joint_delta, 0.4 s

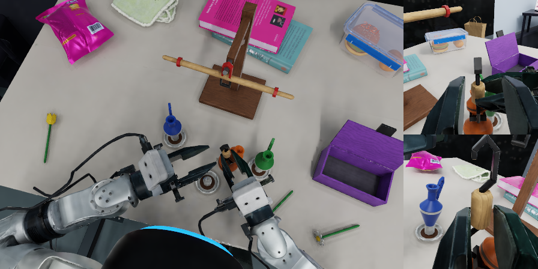R joints -14 -51 42 -43 26 7 -20, 259 -16 164, 76 65 2, 63 -75 17, 14. L joints -8 61 -16 -55 -54 14 4, 236 20 205, 62 -78 0, -78 -62 -5, 26. Camera 88 -9 693, 36 9 -93, 25 -97 0

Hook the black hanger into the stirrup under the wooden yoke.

R500500500500500500500486 L425442438530509535540499
